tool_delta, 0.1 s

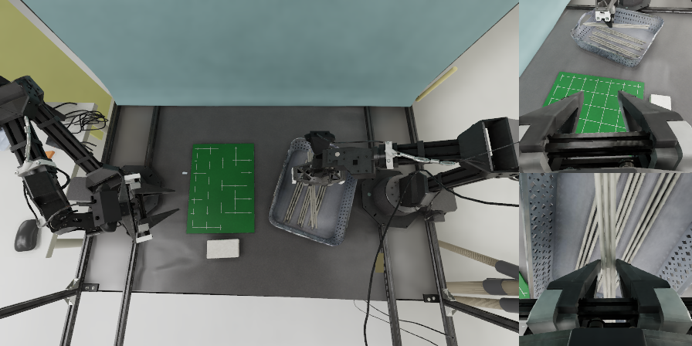R 174 714 172, 3 100 -1, 100 -3 -2, 18. L -216 543 83, 84 46 29, 27 12 -96, 40. Camera 809, 0 96 27, 100 0 0

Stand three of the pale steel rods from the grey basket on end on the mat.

R500491474500500500494 L500500500500500500499
